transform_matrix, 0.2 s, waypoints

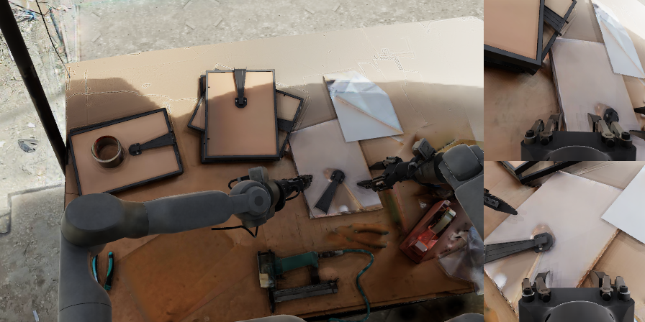R 475 -450 21, 28 47 -84, 69 -71 -16, 66. L 491 -274 31, 39 -60 -70, -15 -79 60, 43. Camera 103 -37 1207, 37 -6 -93, -15 -99 0
right matrix: 0.665 0.691 0.283 0.475 0.532 -0.705 0.469 -0.450 0.524 -0.161 -0.836 0.021; gripper: 0.066
left matrix: 0.909 -0.149 0.389 0.491 0.129 -0.787 -0.603 -0.274 0.396 0.599 -0.697 0.031; gripper: 0.043

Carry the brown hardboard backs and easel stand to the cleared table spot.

right matrix: 0.628 0.735 0.255 0.447 0.551 -0.651 0.522 -0.428 0.550 -0.187 -0.814 0.043; gripper: 0.062
left matrix: 0.911 -0.187 0.367 0.460 0.104 -0.758 -0.644 -0.296 0.399 0.625 -0.671 0.058; gripper: 0.041
